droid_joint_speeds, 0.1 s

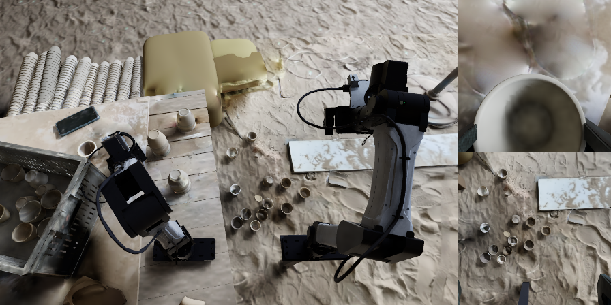R joints -12 77 99 -84 -6 -11, 274 -253 307, 47 0 -88, 0 -100 0, 98. L joints 35 92 41 4 0 0, 322 438 49, 55 40 -73, 58 -82 -1, 69. Camera -115 50 892, 47 1 -88, -1 -100 -2

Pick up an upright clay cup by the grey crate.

[0.00, 0.00, 0.00, 0.00, 0.00, 0.00, 0.00, 0.01, -0.01, -0.04, 0.03, 0.00, 0.00, 0.34]
